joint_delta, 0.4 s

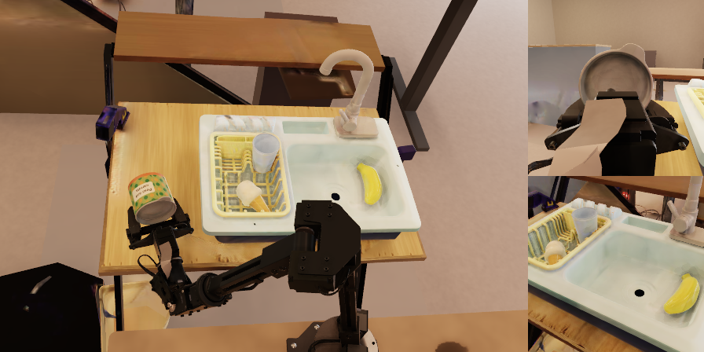R joints 80 18 40 -118 77 151, 198 308 76, 94 35 4, 35 -94 0, 52. Camera -219 237 752, 59 -13 -80, -3 -99 14

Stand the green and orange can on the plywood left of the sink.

R500598487520481565500
